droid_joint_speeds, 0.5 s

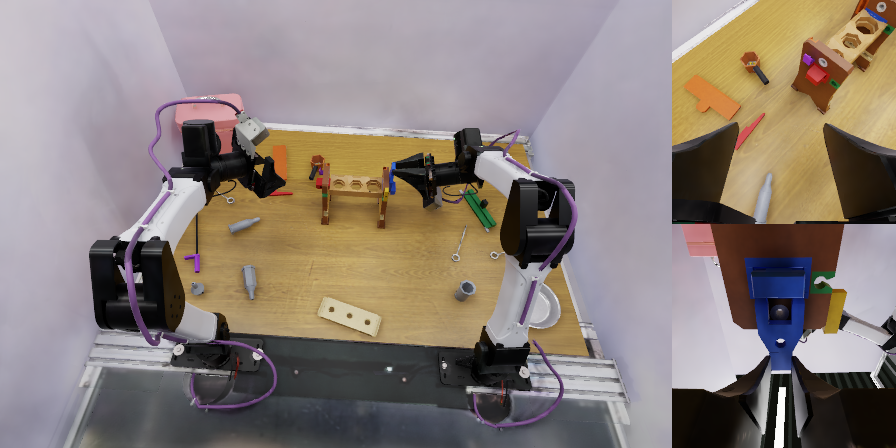R joints 5 120 90 -41 -72 110, 420 -93 189, 2 96 -28, -100 2 0, 22. L joints 3 81 59 -9 45 23, 389 216 201, 63 -68 -38, -73 -68 1, 87. Camera -171 36 843, 54 2 -84, 6 -100 2

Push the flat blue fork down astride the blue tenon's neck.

[0.00, 0.00, 0.00, -0.01, 0.00, -0.01, 1.00, 0.00, 0.00, 0.00, 0.00, 0.00, 0.00, 0.00]
